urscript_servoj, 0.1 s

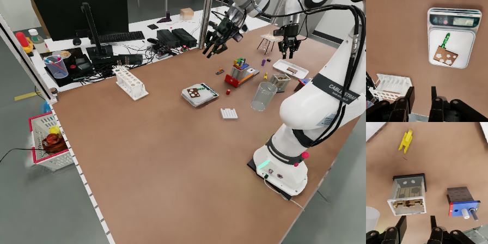R joints 37 16 4 -114 31 113 57, 329 -85 193, -46 22 -86, -52 -85 5, 41. L joints -25 4 2 -122 37 120 44, 553 432 253, 20 48 -85, -97 0 -22, 30. Camera 4 1103 672, 47 -47 -75, -64 -76 8
servoj([0.6411, 0.2740, 0.0760, -1.9862, 0.5433, 1.9642, 0.9916]) # right
rq_move(138) # right
servoj([-0.4444, 0.0766, 0.0354, -2.1222, 0.6480, 2.0886, 0.7715]) # left
rq_move(170) # left

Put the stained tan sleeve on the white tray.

servoj([0.6554, 0.3417, 0.1131, -1.9592, 0.6135, 1.9994, 0.9499]) # right
rq_move(135) # right
servoj([-0.4202, 0.0182, 0.0489, -2.0897, 0.4986, 2.0603, 0.8466]) # left
rq_move(168) # left
